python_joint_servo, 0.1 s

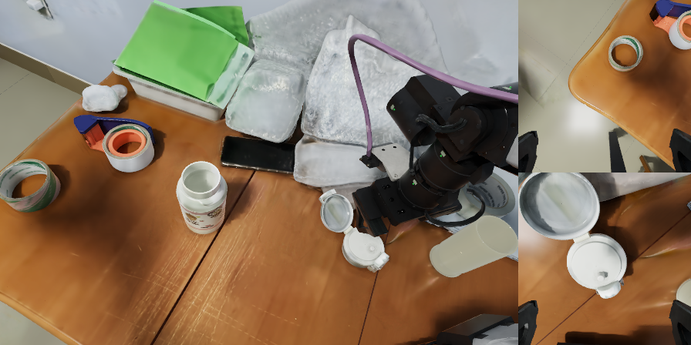R joints 8 77 54 -66 0 1, 212 -284 121, 2 0 -100, 11 -99 1, 90. L joints 14 73 90 -78 7 12, 274 357 315, 49 0 -87, -1 -100 0, 90. Camera 55 3 564, 51 -19 -84, -20 -97 10
right.servo_j([0.131, 1.343, 0.943, -1.154, 0.007, 0.018])
right.gripper.move(0.090)
left.servo_j([0.238, 1.280, 1.567, -1.358, 0.115, 0.214])
left.gripper.move(0.090)

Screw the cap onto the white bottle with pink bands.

right.servo_j([0.156, 1.374, 0.917, -1.147, 0.015, 0.052])
